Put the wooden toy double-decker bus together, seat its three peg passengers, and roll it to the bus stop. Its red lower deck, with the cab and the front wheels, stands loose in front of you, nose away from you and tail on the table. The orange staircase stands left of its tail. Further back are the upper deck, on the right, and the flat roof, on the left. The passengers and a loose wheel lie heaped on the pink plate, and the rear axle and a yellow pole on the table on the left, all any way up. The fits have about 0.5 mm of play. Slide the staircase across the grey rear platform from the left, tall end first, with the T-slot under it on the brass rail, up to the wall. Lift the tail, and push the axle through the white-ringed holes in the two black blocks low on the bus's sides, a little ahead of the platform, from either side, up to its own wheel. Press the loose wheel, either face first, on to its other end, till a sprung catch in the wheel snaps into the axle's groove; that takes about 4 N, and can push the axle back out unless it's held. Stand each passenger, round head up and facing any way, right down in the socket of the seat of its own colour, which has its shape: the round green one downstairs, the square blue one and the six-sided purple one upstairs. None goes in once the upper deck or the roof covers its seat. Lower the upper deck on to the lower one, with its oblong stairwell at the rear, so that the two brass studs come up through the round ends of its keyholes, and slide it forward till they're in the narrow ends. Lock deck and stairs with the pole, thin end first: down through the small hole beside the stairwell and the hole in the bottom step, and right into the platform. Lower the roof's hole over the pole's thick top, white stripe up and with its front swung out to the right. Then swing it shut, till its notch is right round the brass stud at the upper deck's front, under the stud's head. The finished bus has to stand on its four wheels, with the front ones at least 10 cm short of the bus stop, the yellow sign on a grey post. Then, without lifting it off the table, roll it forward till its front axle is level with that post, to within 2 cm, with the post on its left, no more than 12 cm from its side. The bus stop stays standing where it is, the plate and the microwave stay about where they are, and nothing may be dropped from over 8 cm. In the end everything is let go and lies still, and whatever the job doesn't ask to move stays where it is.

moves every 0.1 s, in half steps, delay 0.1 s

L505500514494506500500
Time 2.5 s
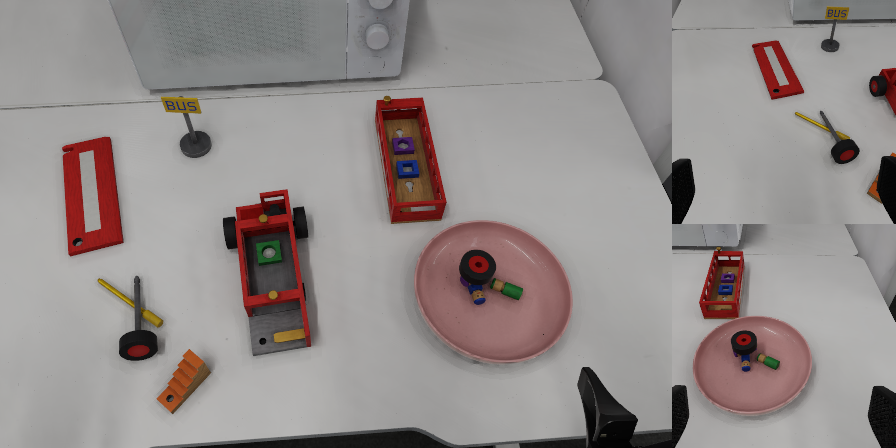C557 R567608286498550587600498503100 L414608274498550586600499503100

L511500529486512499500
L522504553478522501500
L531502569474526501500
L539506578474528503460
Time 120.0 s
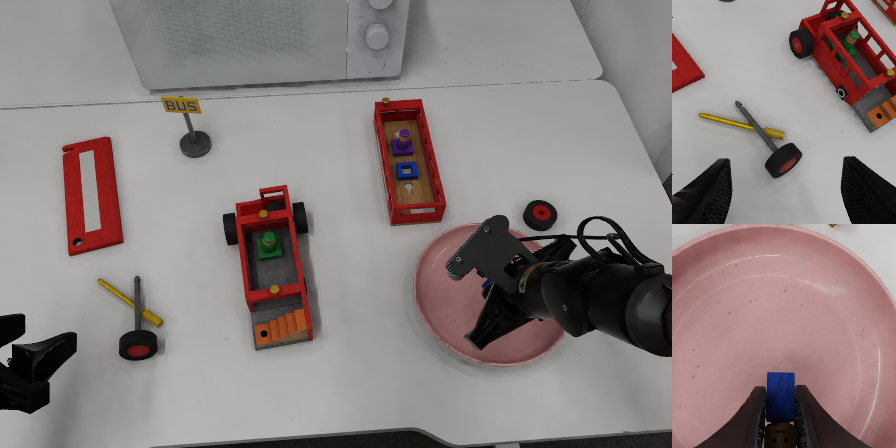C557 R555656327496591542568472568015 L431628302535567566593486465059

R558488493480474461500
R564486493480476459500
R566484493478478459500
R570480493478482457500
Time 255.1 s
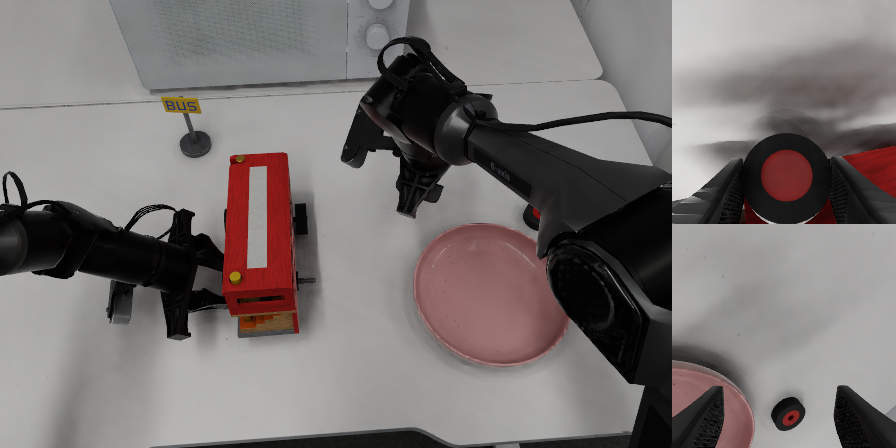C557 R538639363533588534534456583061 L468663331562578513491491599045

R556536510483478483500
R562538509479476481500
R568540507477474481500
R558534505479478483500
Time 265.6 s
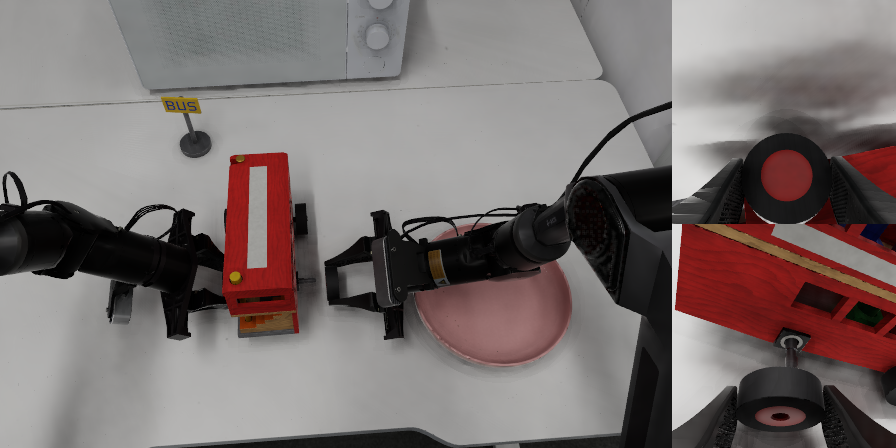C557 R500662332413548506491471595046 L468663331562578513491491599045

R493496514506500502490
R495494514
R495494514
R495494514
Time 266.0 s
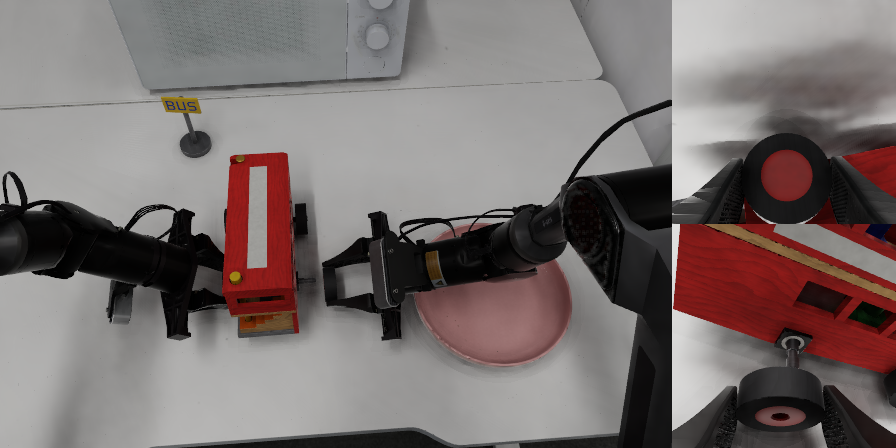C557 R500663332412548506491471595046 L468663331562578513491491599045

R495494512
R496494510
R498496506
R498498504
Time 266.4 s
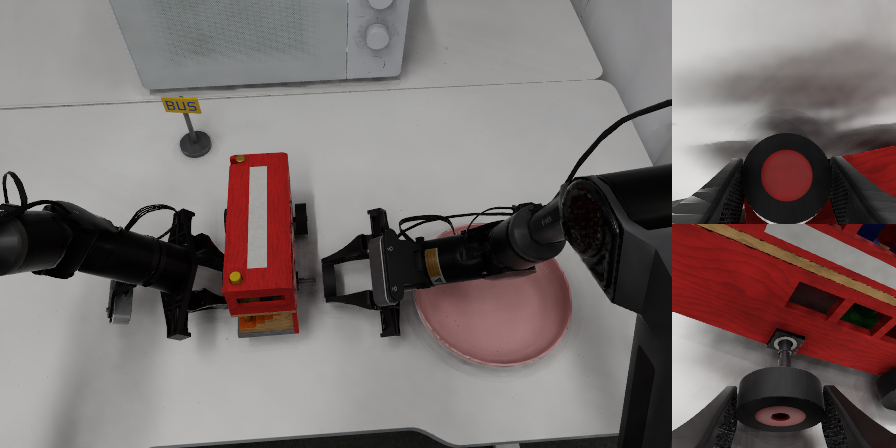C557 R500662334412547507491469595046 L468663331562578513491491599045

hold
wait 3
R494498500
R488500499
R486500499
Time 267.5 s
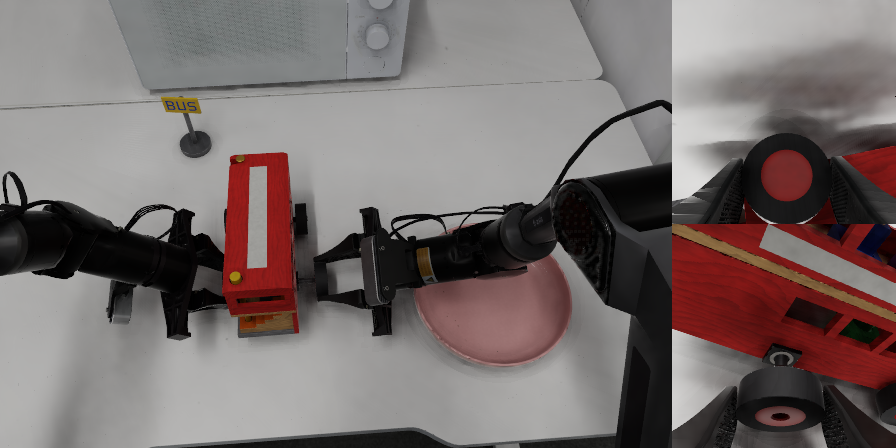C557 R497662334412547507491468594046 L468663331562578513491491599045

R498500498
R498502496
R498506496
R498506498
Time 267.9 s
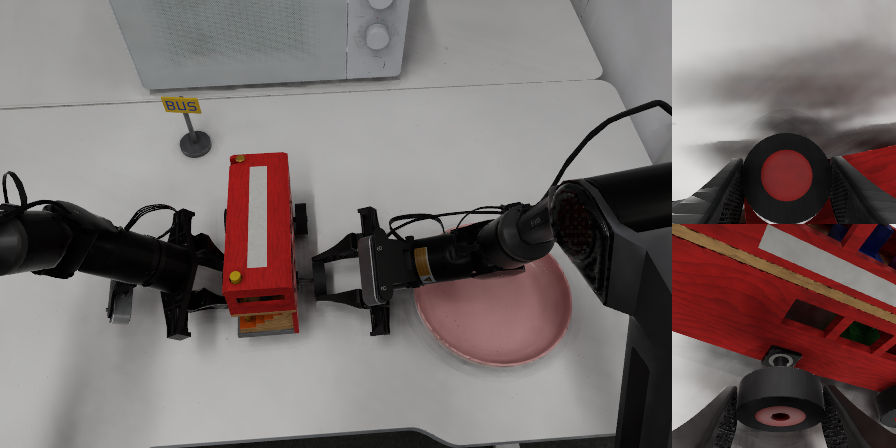C557 R496662334412547507491468594046 L468663331562578513491491599045

R500506500
R500502502
R500498504
R500498502
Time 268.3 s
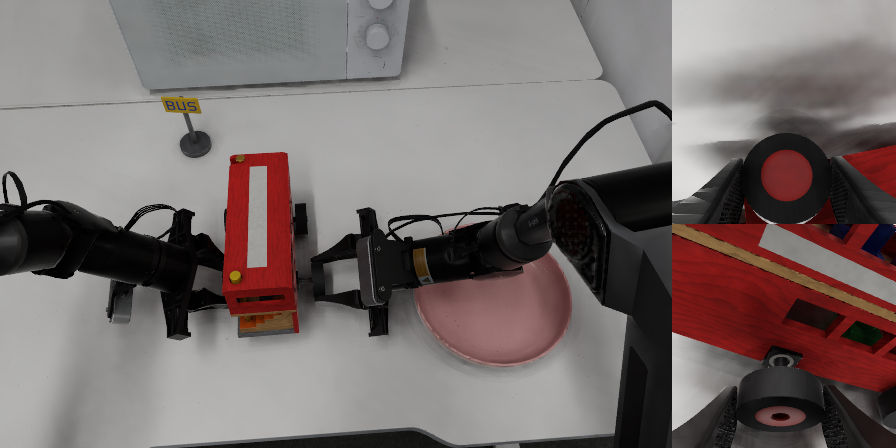C557 R496662334412547507491468594046 L468663331562578513491491599045

R500500498
R496500498
R492500500
R494500500
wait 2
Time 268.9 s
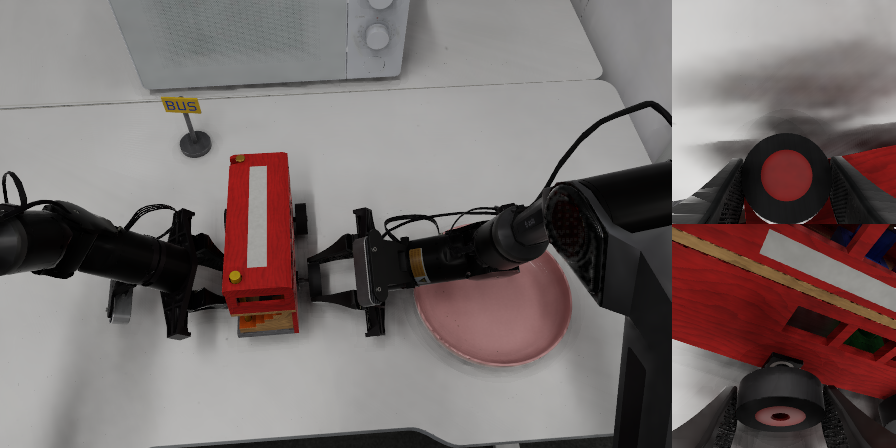C557 R495662333412547507491468594046 L468663331562578513491491599045

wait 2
R496500500
R490500500
R488500499
R484498499
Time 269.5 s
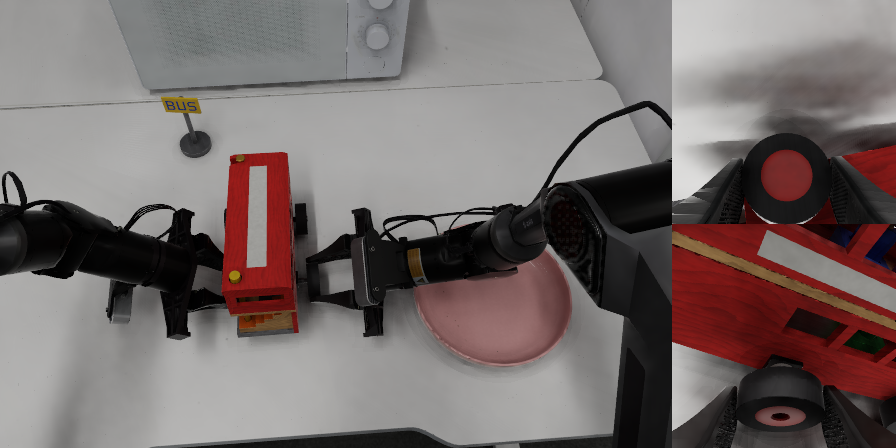C557 R494662334412547507491469595046 L468663331562578513491490599045

R482498497
R478496497
R478496497
R478496495
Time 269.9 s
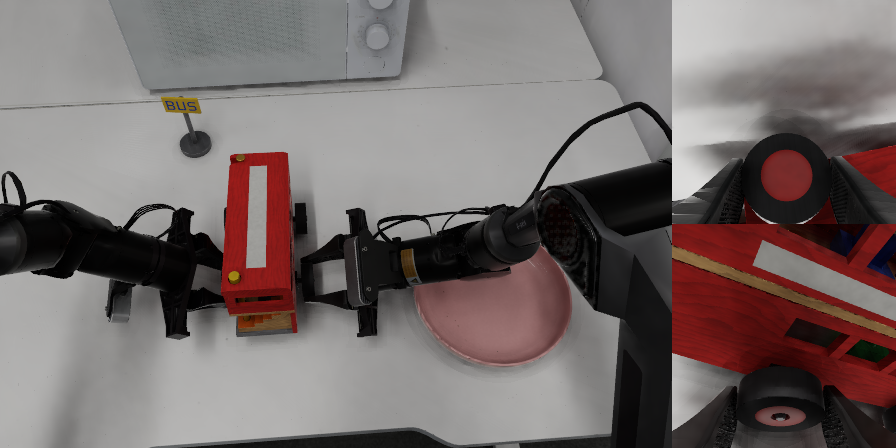C557 R492662334412547508491469595046 L468663331561578513491490599045

R480496495
R480496495
R480496495
R482496493 L504498498
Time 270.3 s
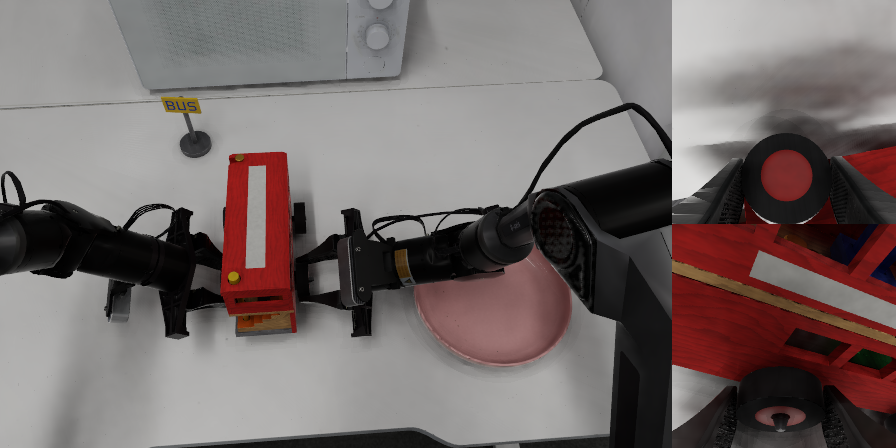C557 R491663334413548508492469595046 L468663331561578514491490599045

R484494493 L504498496
R484494493 L504498496
R490494494 L504498496
R496494496 L504498498
R500494496 L504498498
R504494496 L504498498
R508494496 L504498498
R512494497 L504500498
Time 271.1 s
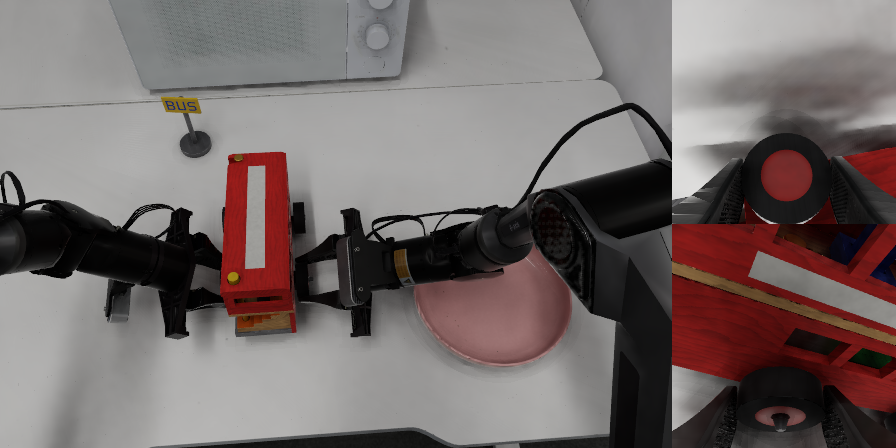C557 R491663334413548508492469595046 L468663331561578514490490599045

R516494497
R518494499
R516496499
R512496497
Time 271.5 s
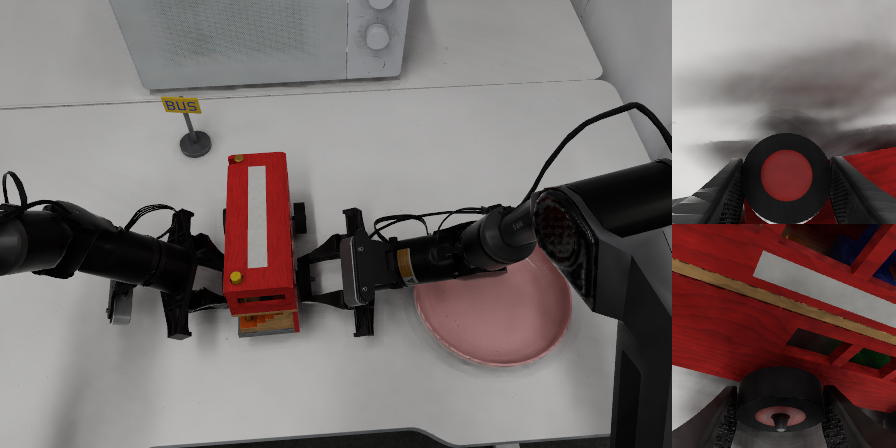C557 R492662334412547507491469595046 L468663331562578513490492599045

R510496498
R510498498 L496500502
R510498498
R510498498
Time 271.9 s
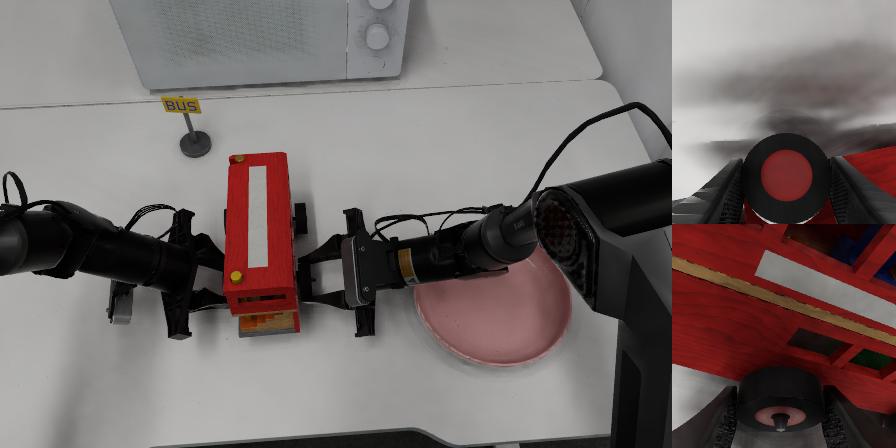C557 R492662333412547507491469595046 L469663331562578513490491599045

R510498498
R508498498
R504498500 L496500502
L496502502
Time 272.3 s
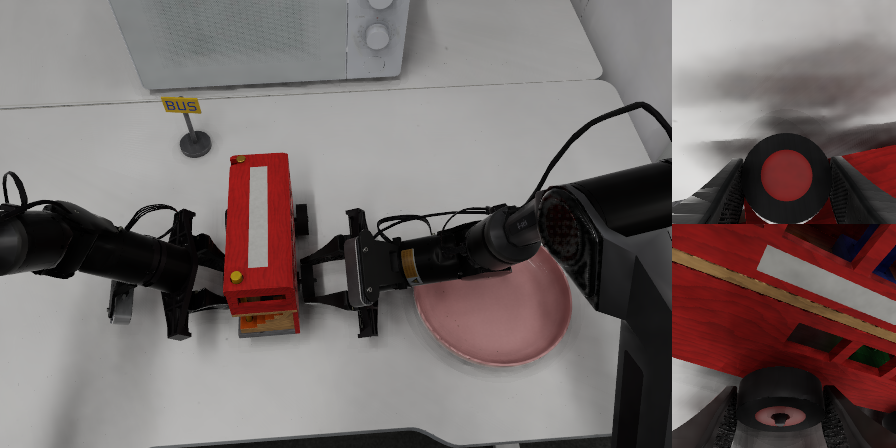C557 R493662333412547507491469595046 L469663331562577513491491599045

L496502504
L496502504
L496502504
R498498500 L496502504
R496498498 L496502502
R496502498 L496506502
R496506500 L496512502
R496510500 L496516502
R496514500 L496520502
R496516500 L494522502
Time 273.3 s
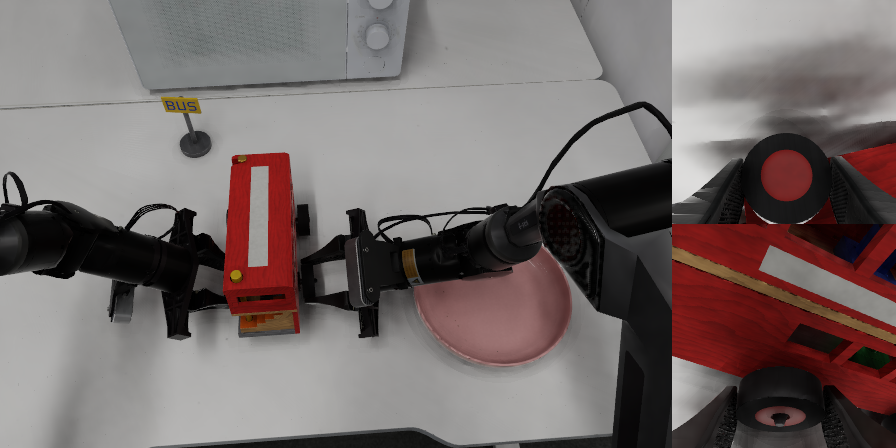C557 R493662333412547507491469594046 L469663331563577513492490599045

R494518500 L494524500
R494516498 L494520500
R494512498 L494518500
R494508498 L494514500
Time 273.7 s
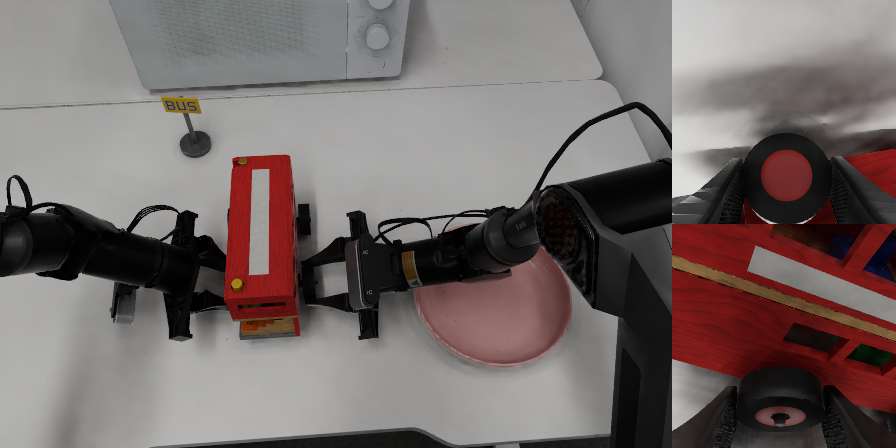C557 R493663333412547507491468594046 L469664331563577513493489599045

R494508498 L494514500
R494508498498502502514 L494514498498496502515
R496506498498502502514 L494512498498496502515
R496504498500500500509 L494510498498496502510
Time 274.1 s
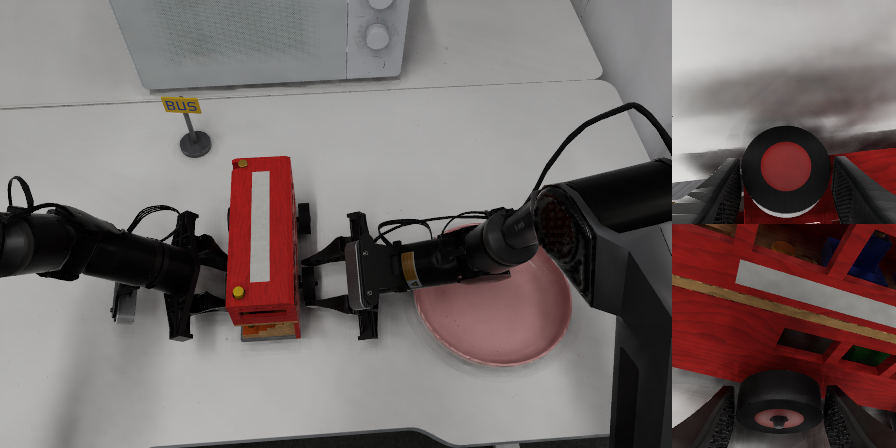C557 R493664333412547508492469595053 L469664331563577513493489599053

R496502496 L492512496496496504500
R498502494 L492512496496496504500
R498502496 L494512496
L494510496
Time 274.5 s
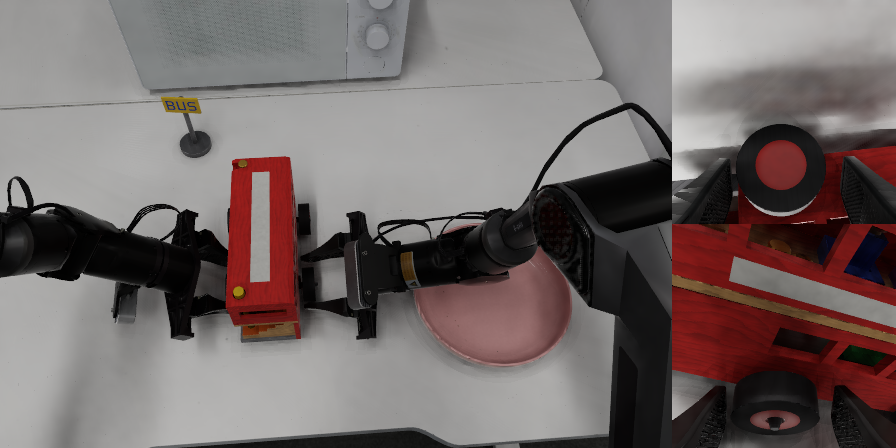C557 R493664334412547508492468595058 L469664332563576514492489599059

L494510496
L496508494
L498506496
L498504496
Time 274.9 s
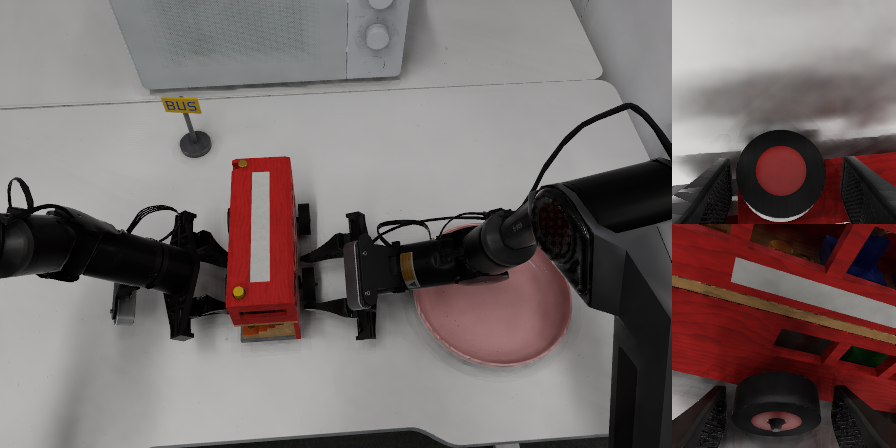C557 R492664333412547508492469595058 L469665332562577514490489599059

hold
hold
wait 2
R516490499500502498500 L484484497
R532478495500502496500 L466468494
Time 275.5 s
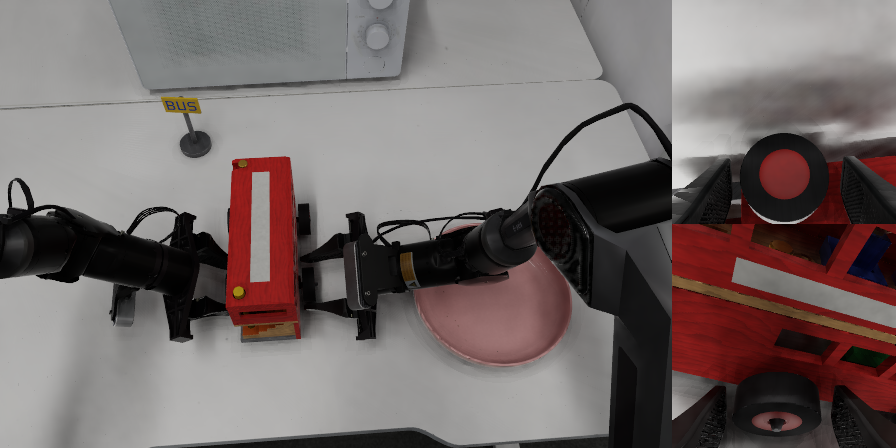C557 R492664333412547508492469595058 L468665331562577514491490599059

R538456494 L448452492502502500500
R540438498502504498500 L436442491504504498500
R528422501504504502500 L448446490512510501500
R516412501504504506500 L464454488520516503500
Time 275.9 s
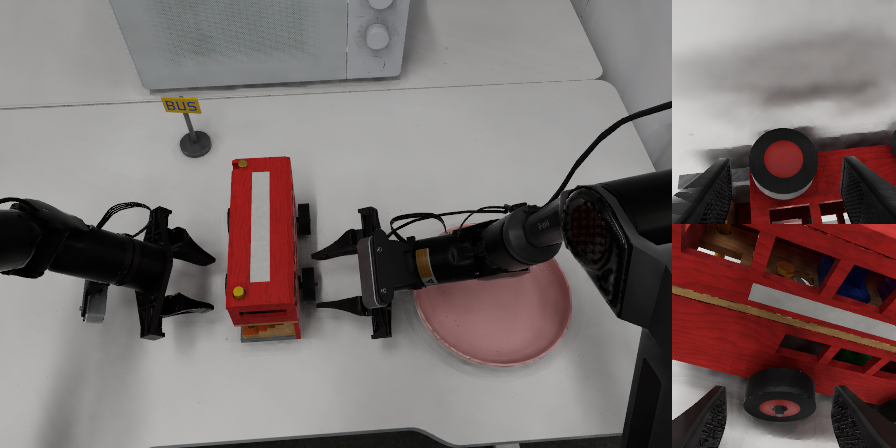C557 R497658332413548508491468594058 L460660330561578514492489599059

R508408500504504508500 L476460489524520503500
R502406498504508508532 L482462491526522503500
R500404496504510508532 L482462491526522505500
R498404496502512508518 L482462491526522505500
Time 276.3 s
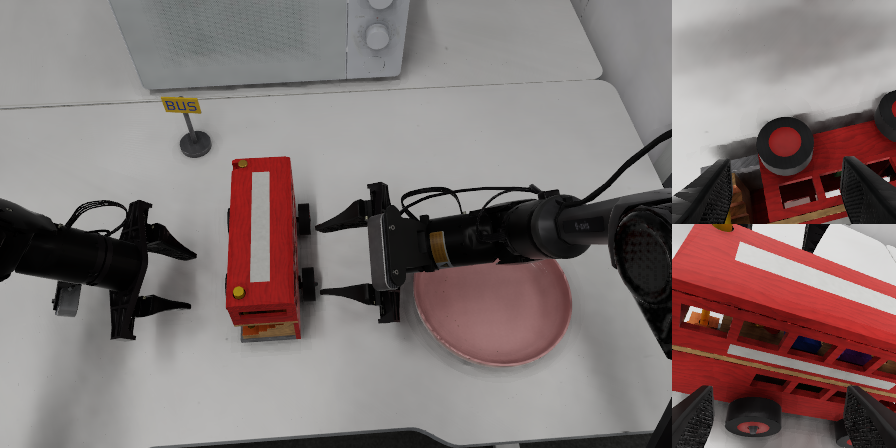C557 R498643332412545512494464593080 L456654328560578518501477597059

R498434498500508504500 L488470493520516503500
R492444496496522500500 L484468491524518505500
R488446493494534494500 L480462489530524509500
R484448491490546492500 L477456487536528512500
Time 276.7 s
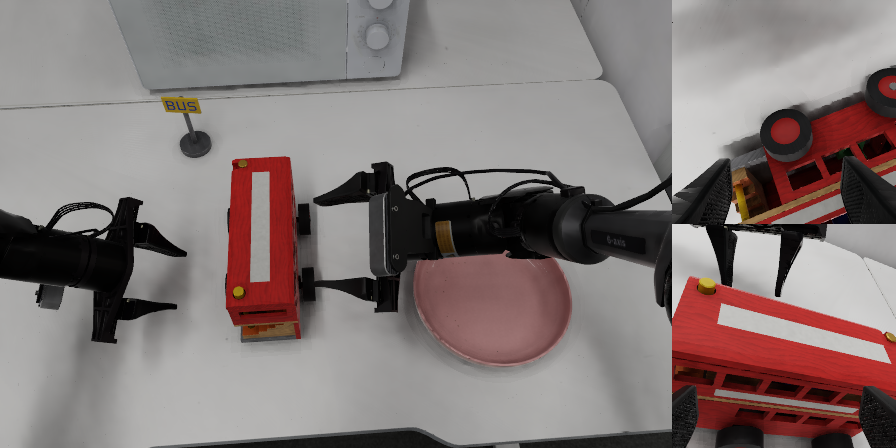C557 R497632331412544518500464593089 L453650327559578521511466593059

R484454495486552495500 L473456485537530514500
R486468497482554497500 L473458483539530516500
R488474497480554499500 L473458483539530516500
R490480498478554499500 L475460483539530518500
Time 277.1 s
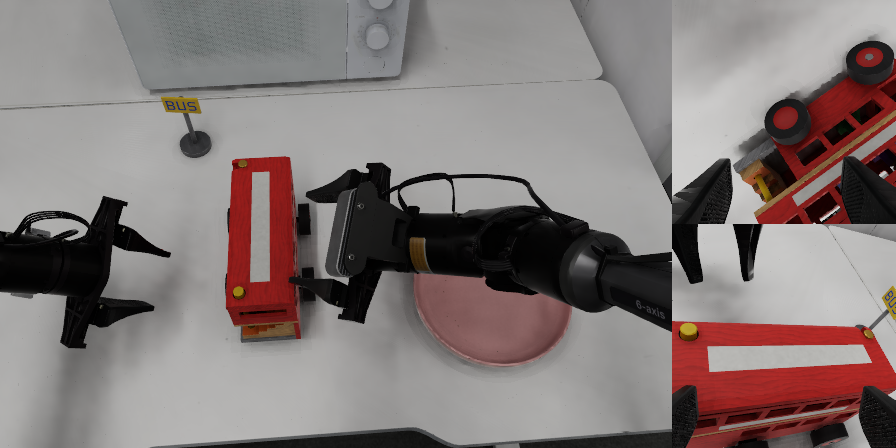C557 R493626328421550535521468592089 L449644324557578527528451582059

R490482496478552501500 L475462485539528518500
R490488494476552501500 L475466483537528520500
R490490492476550501500 L473468483539528520500
R490486498478552503500 L473468483539528522500
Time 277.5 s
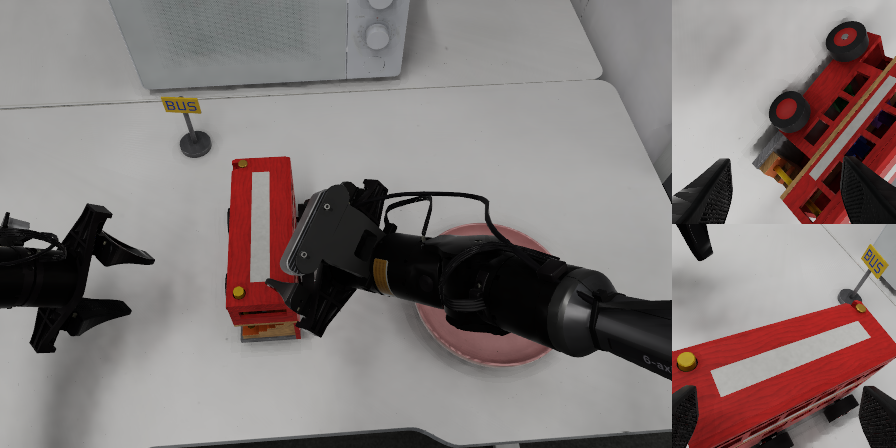C557 R490626326434558548544478587089 L446639320555577533545440566059

R488480501480552505500 L473468483539528522500
R488480501482554507500 L475470483537528524500
R488484499482552505500 L477472481537526524500
R490492500480550503500 L477474481537526526500
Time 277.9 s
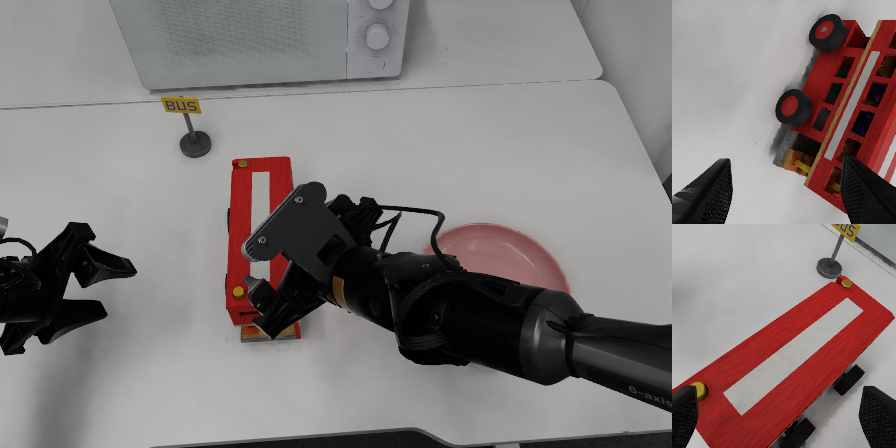C557 R487624324448563557566487574089 L442635317552576539561435545059

R492496498480550501500 L477476479537526526500
R492500494478552501500 L477476481537526528500
R492500494480552501500 L477478481537526528500
R494500494480552501500 L477480481537526530500
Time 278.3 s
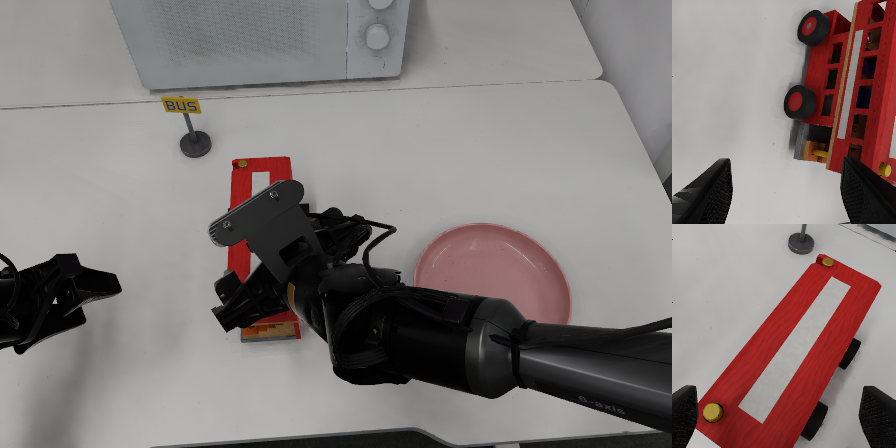C557 R485624323463569562583494556089 L439632312549575546575438523059

R494502492480552501500 L477482481537526530500
R496504492480552501500 L479482481535524530500
R496506492482552501500 L479484481535524530500
R496510490482550501500 L481484481535524532500
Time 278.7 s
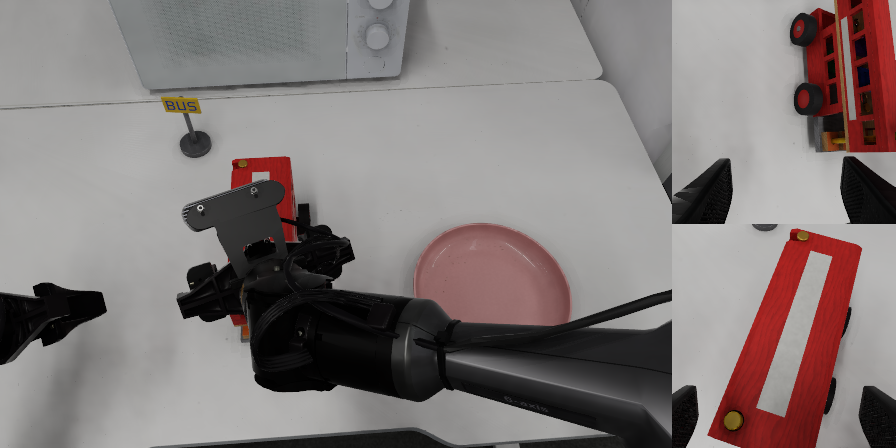C557 R482625321480575562594498533089 L436630308545573552585447500059

R496514490484550501500 L481486481535524534500
R498524494488536501500 L483488485529520529500
R502532498494522500500 L484490491523514523500
R504532500498512500500 L488492493517510517500
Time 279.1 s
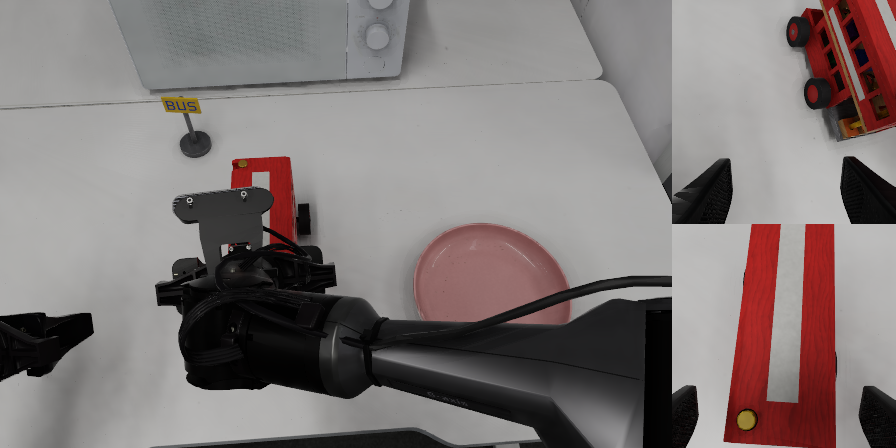C557 R481629320494580560599499511089 L434629304541571558591462482059

R502526502498508500500 L490492498515508513500
R502522502 L490492498514506511500
R502518504 L492492500512504509500
R504510504 L492490496513506513500
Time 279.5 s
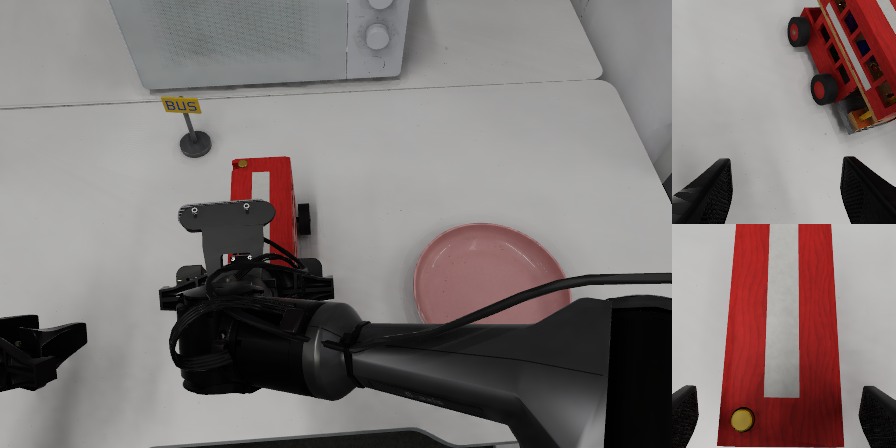C557 R481633319496581559600499507089 L433629303539570560592470475059

R504504504 L490490494517510517500
R504502504 L492490496515508515500
R504500504 L492492496515508515500
R504500504 L490492496515508515500
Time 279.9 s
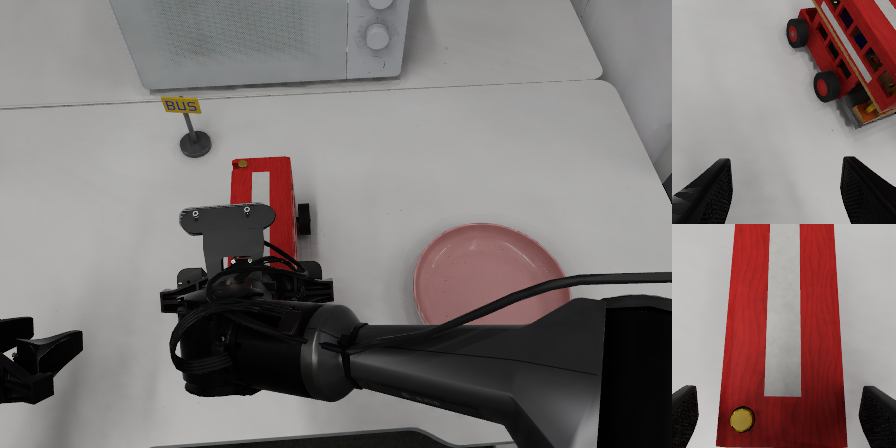C557 R481634319496581559600499507089 L432629302537568563592478469059

R504500504 L492494498511506513500
R504500502 L494494502508504508500
L496492504506500502500
L496492504
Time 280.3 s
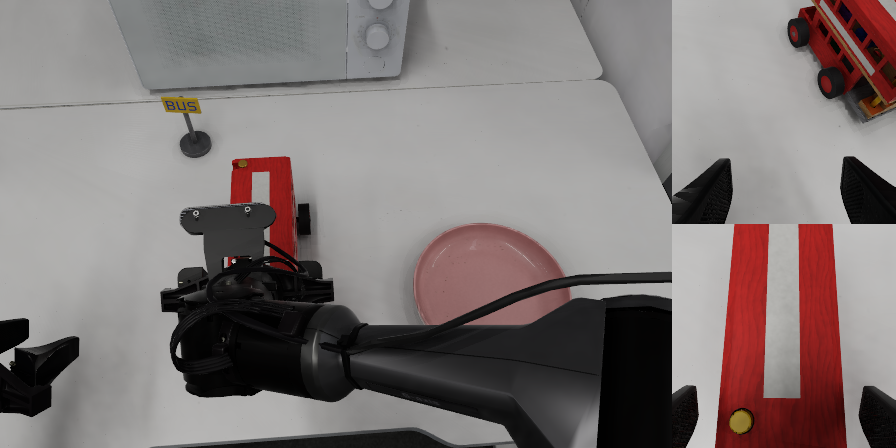C557 R481634320496581559600499507089 L431629301536568564592484465059

L496492504
L498492504
L500492504
L500494502
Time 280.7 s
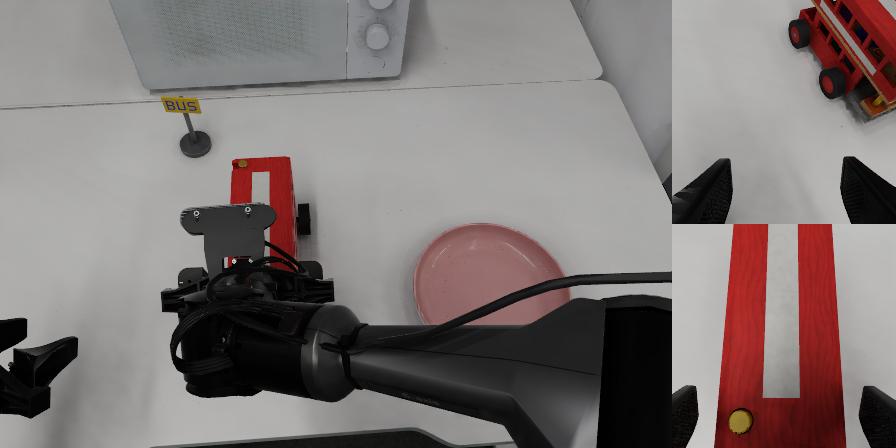C557 R481634320497581559600499507089 L431629301536567565592486464059

L500496502
hold
hold
hold
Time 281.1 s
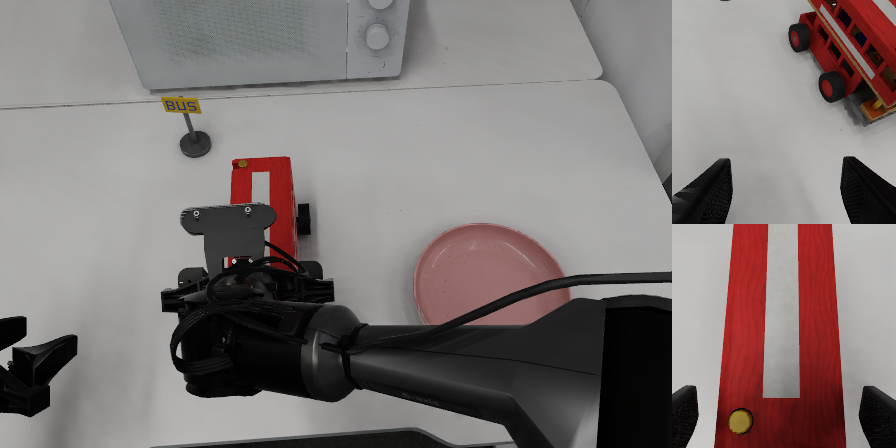C557 R481634320497581559600499507089 L431628301536567566592485465059

R500514502
R500528502
R498526502
R498528502
R498526502
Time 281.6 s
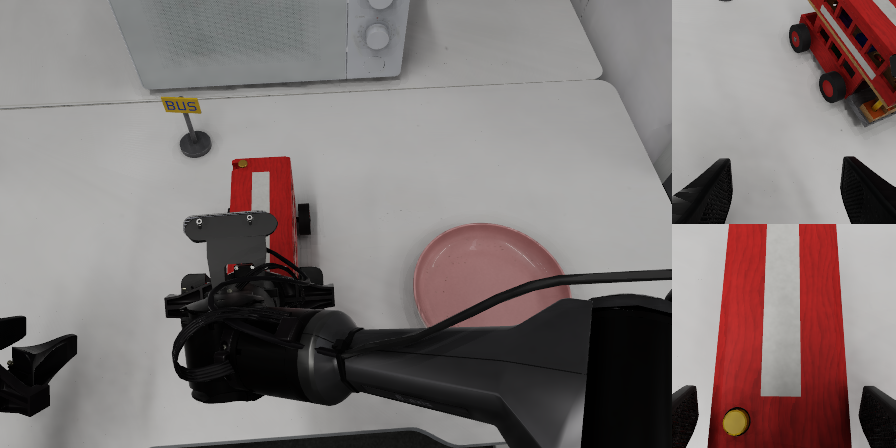C557 R481638319496581559600499507089 L431628301535566566593485465059

R500524502
R500518502
R500514502
R500516502
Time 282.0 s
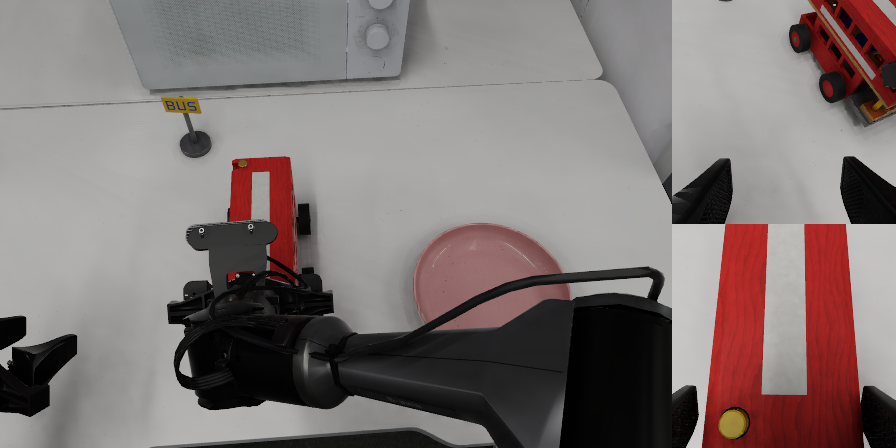C557 R481641319496581559600499507089 L431628301535566566593485465059

R500518502
R502520502
R502514502
R502510502
